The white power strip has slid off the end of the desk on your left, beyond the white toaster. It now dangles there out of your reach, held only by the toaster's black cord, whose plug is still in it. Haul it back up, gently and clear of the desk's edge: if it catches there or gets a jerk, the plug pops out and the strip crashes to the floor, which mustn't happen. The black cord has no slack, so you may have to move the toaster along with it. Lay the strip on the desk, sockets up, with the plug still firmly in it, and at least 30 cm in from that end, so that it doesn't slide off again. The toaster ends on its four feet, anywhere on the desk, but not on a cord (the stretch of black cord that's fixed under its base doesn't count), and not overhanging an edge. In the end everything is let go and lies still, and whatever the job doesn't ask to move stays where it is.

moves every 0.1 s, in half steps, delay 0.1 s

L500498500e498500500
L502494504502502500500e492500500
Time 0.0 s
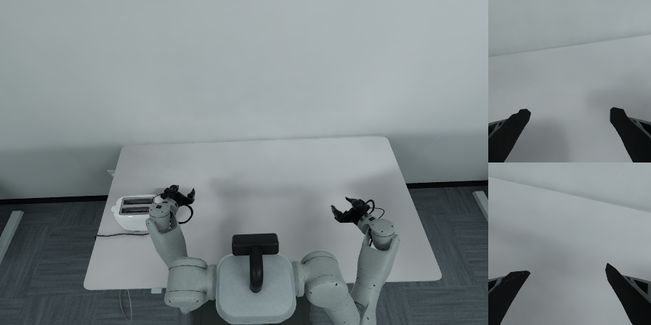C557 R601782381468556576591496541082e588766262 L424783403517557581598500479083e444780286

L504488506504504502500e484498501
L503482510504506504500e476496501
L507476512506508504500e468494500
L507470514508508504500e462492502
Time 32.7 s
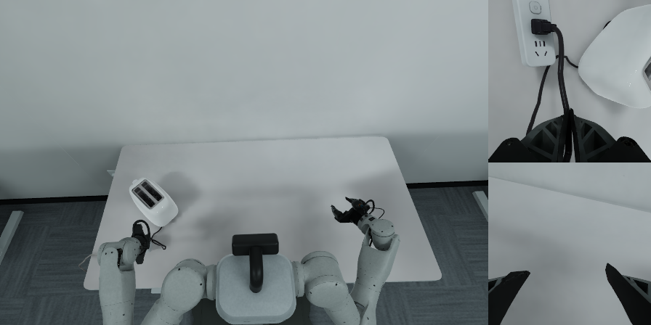C557 R601782381468556576591496541082e588766262 L394779339504589545493455589005e410734234

hold
hold
L510504501496498496496
L520510499493494492496
L530514500489490487496
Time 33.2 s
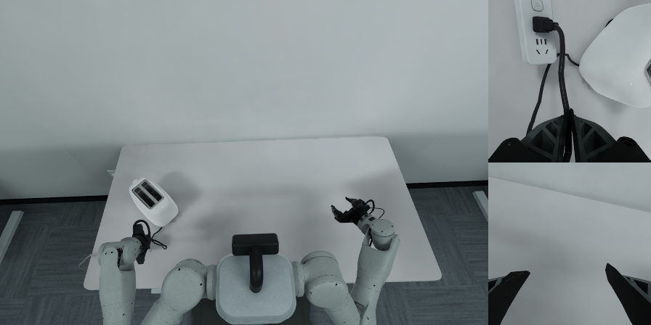C557 R601782381468556576591496541082e588766262 L396780339505590544489457590005e409734234

L536516500487488485496
L542516503485488485496
L544516503485488483496
L548514503487488483496
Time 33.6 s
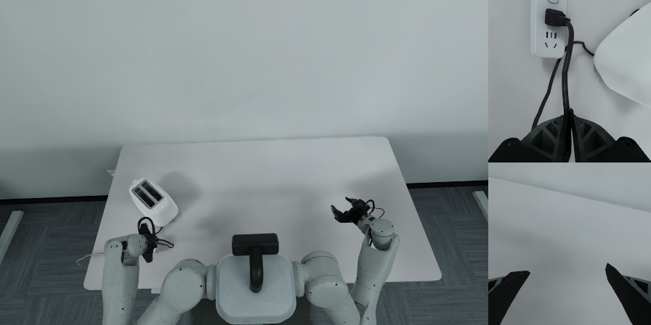C557 R601782381468556576591496541082e588766262 L403783339511592537476467591005e406734237

L550512503489488481496
L556508503489490481496
L558506504489490481496
L560504506491492481496e495526522
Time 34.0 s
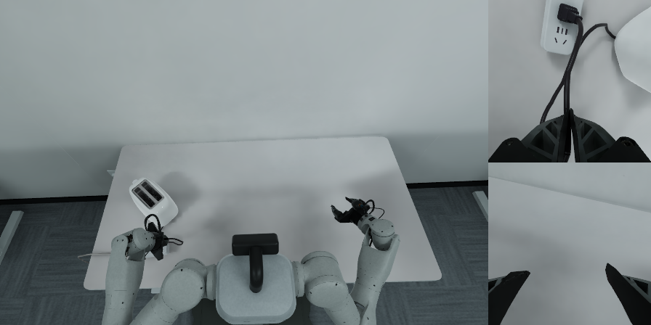C557 R601782381468556576591496541082e588766262 L414785339521593531464478591005e403735241

L560504508493492482496e501534522
L561500512495492482496
L562502508495494484496
L536500504499498492496
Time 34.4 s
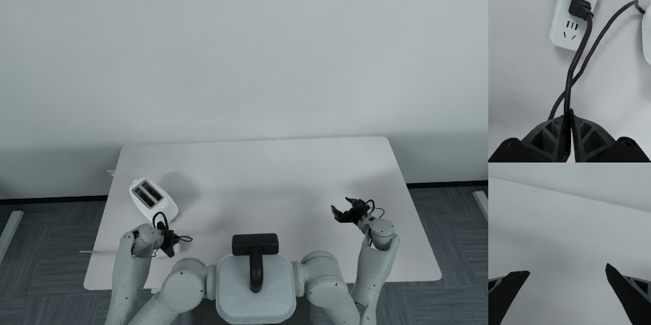C557 R601782381468556576591496541082e588766262 L426786341531591528455488589005e402739245

L532498506499500492496
L536500506497498490496e507530514
L538500504499498490496e509530515
L522498503
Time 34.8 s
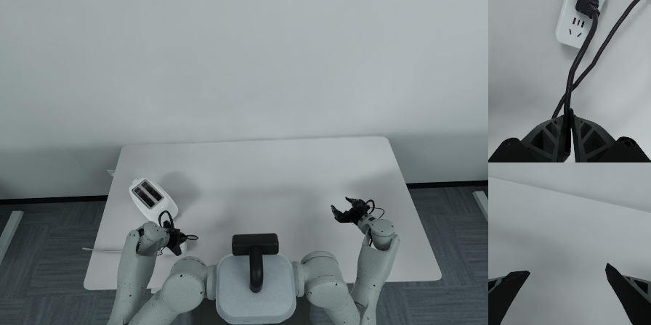C557 R601782381468556576591496541082e588766262 L433786342536589527453493588005e402743248

L518500501498500496496
L520502503498500496496
L520500503498500496496e505516508
L516500501e508518506
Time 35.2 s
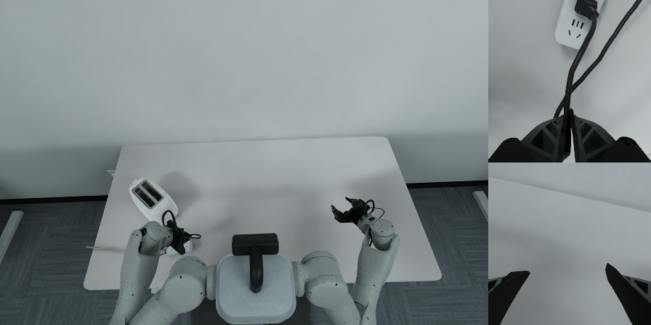C557 R601782381468556576591496541082e588766262 L437786343539588527453494588005e403745249

L514498501500498496496
L514500499
L514500499498500496496
L514500501498500496496
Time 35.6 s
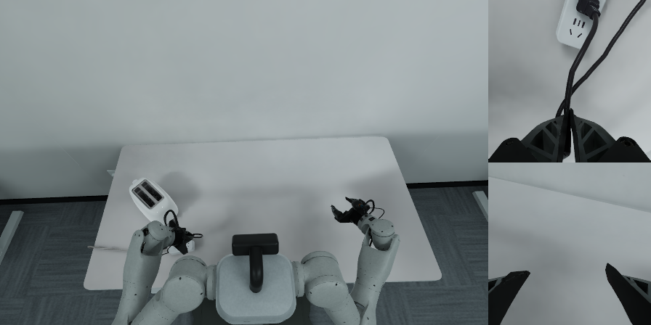C557 R601782381468556576591496541082e588766262 L439786343540588527452495587005e404748250

L510500501
L504500498
hold
hold
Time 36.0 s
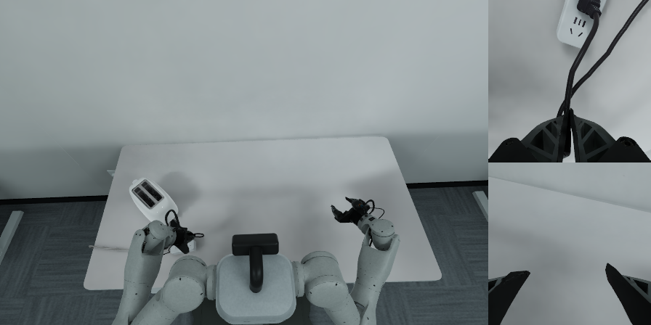C557 R601782381468556576591496541082e588766262 L441786343541587527451496587005e404748250

hold
L504506498496502502496
L504512498494502504496
L504514498494502508496
L502514500494500508496
L502514500496502508496
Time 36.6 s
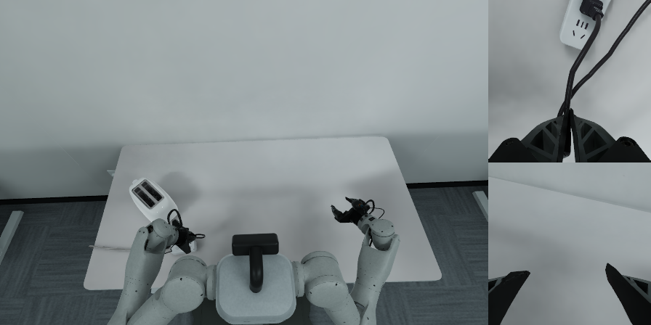C557 R601782381468556576591496541082e588766262 L442788343539589523452498588005e402746253

L502514500496502508496
L500510500
L500508502498502504496
L500512502496500506496
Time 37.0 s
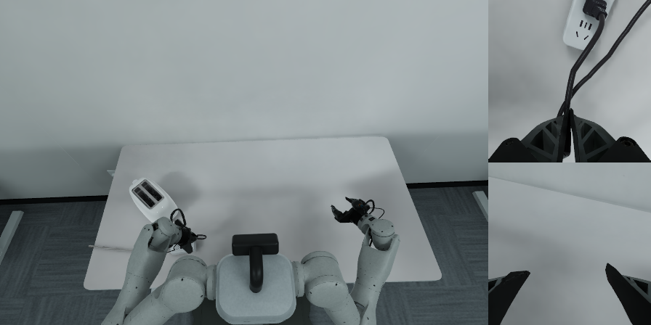C557 R601782381468556576591496541082e588766262 L443790343536591520453499588005e399745255

L498510500496500506496
L498510500498502506496
L498512500496500506496e495502514
L498508502e497504510
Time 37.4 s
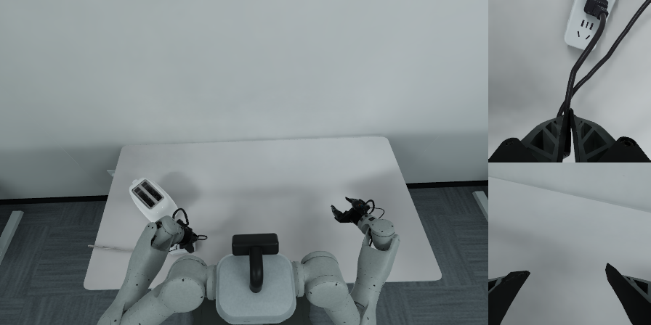C557 R601782381468556576591496541082e588766262 L443792343533593518454499589005e397744257

L498502502
hold
L496502500
L496502500
L496502500
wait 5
L500500500500500500540
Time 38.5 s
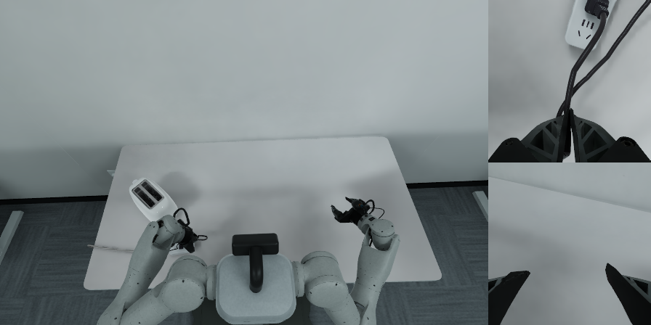C557 R601782381468556576591496541082e588766262 L443793343532593517454500589005e397744259

L500500500500500500540
L500500502500500500540
L500500502500500500521
L500500500502500500507
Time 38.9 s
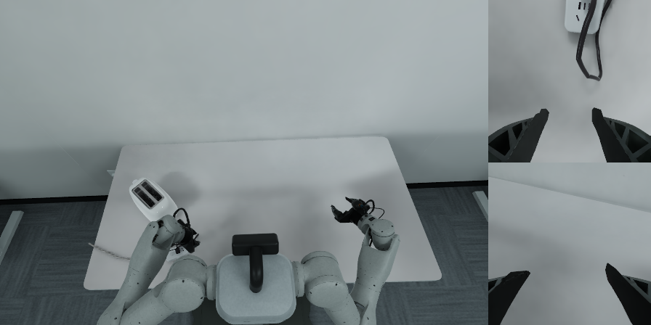C557 R601782381468556576591496541082e588766262 L443793343532593517454500589051e397744259

hold
hold
hold
hold
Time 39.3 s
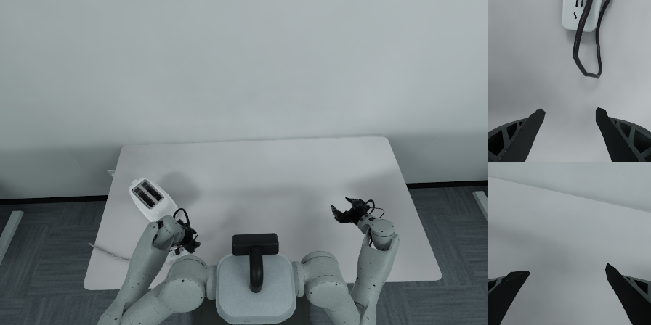C557 R601782381468556576591496541082e588766262 L443793343532593517454500589055e397744258

hold
L500486506502502500500
L497474512504504500500
L493452522510508501500
L490438525514510501500
L490434529514508501500
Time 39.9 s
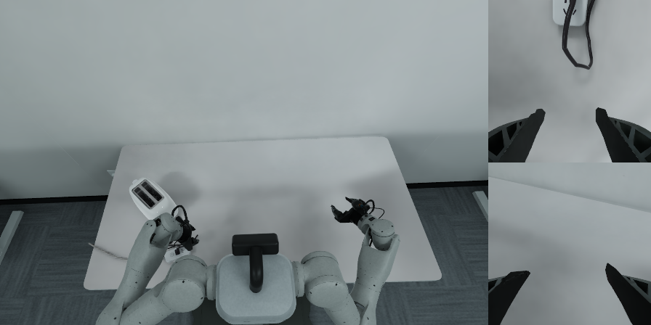C557 R601782381468556576591496541082e588766262 L442786345533592520457496590055e396744260

L490436527514508501500
L493452522510506503500
L493468516506504502500
L498484508
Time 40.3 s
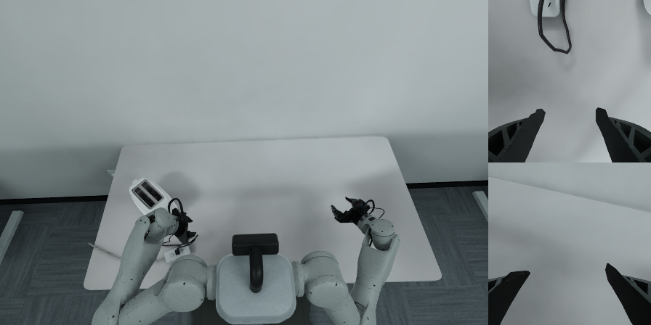C557 R601782381468556576591496541082e588766262 L441775350533591526462488592055e393742264

L498494504
hold
hold
hold
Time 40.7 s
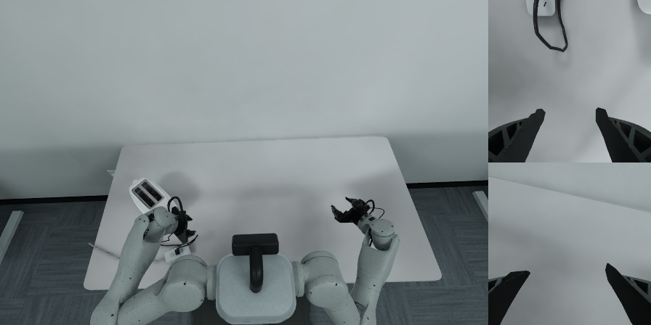C557 R601782381468556576591496541082e588766262 L440774351533591526462487592055e393741265

hold
hold
hold
hold
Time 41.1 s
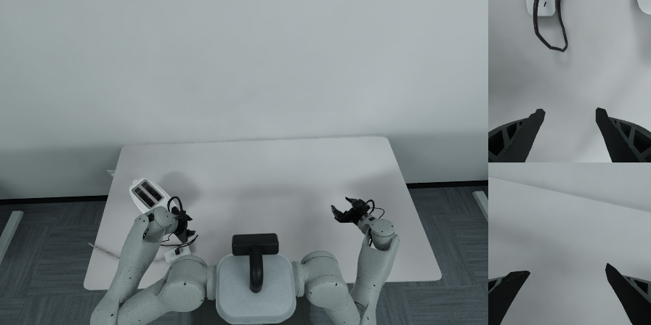C557 R601782381468556576591496541082e588766262 L440774351533591526462487592055e393741265

hold
hold
hold
hold
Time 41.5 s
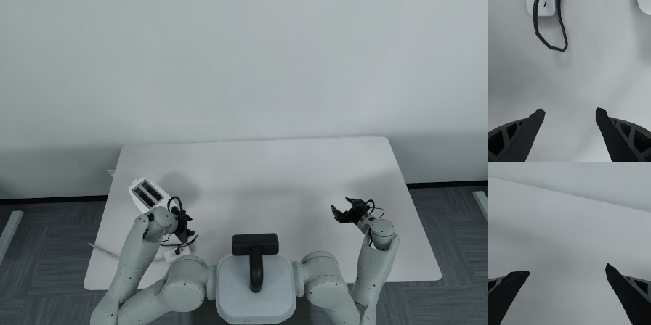C557 R601782381468556576591496541082e588766262 L440774351533591526462487592055e392741265

hold
hold
hold
hold
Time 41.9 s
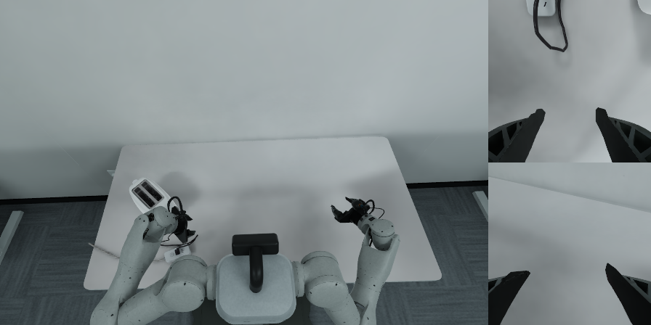C557 R601782381468556576591496541082e588766262 L440774351533591526462487592055e392741265

done
